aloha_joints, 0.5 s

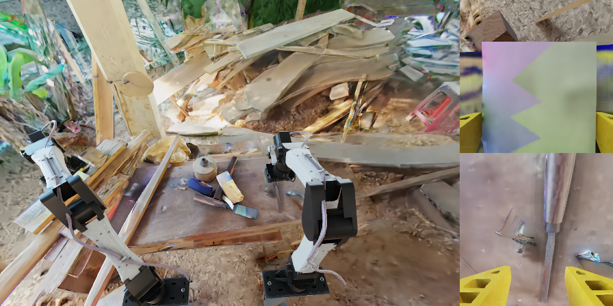R joints 1 96 71 -51 0 -3, 353 -223 98, 24 1 -97, 6 -100 0, 41. L joints 41 137 135 -67 -7 -18, 398 605 125, 18 33 -93, 87 -48 0, 85. Camera -117 -11 826, 65 -4 -76, -7 -100 -1
[0.713, 2.396, 2.364, -1.173, -0.127, -0.322, 0.90, 0.009, 1.672, 1.239, -0.897, -0.007, -0.045, 0.44]

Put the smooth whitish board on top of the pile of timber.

[0.713, 2.417, 2.442, -1.164, -0.124, -0.315, 1.00, 0.009, 1.672, 1.239, -0.897, -0.007, -0.045, 0.44]
